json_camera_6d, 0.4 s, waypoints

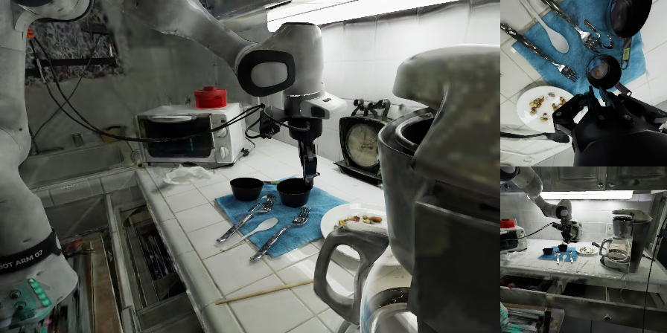R 143 29 712, 14 88 45, 3 -46 89, 22. Camera 374, -7 -93 -36
{"arm": {"position": [0.143, 0.029, 0.712], "rotation": [-0.990, 0.109, 0.091, 0.031, -0.458, 0.888], "gripper": 0.022}}

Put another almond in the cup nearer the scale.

{"arm": {"position": [0.278, 0.073, 0.625], "rotation": [-0.922, 0.001, 0.386, 0.311, -0.593, 0.743], "gripper": 0.022}}
